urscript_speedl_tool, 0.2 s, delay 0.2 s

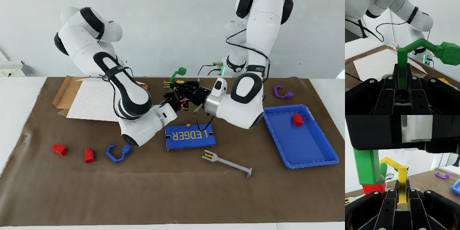R 75 682 604, 61 12 78, 79 -12 -60, 14. L 19 601 572, -78 17 60, 62 11 78, 14. Camera 876, 2 82 58, 100 -2 0

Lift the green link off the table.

speedl(in_tool([0.000, 0.000, 0.000, 0.00, 0.00, 0.00]), a=5) # right
rq_move(254) # right
speedl(in_tool([-0.009, 0.039, 0.002, -0.02, -0.01, 0.00]), a=5) # left
rq_move(255) # left
